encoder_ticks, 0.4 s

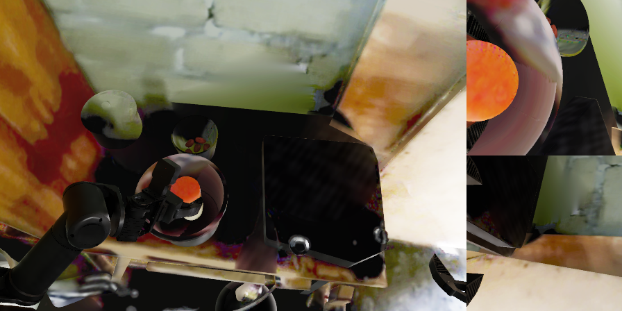R joints 9 -13 -57 -139 -2 55 76, 366 -452 242, 90 33 -29, 35 -94 2, 94. L joints -45 53 -33 -117 98 69 35, 498 161 151, 56 -35 -75, -53 -85 0, 76. Camera 155 21 995, 48 2 -88, 5 -100 0
2153,1897,1400,471,2020,2674,2916,94,1538,2655,1678,716,3158,2838,2449,76

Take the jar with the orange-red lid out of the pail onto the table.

2153,1897,1400,471,2020,2674,2916,94,1519,2715,1742,673,3204,2830,2412,35
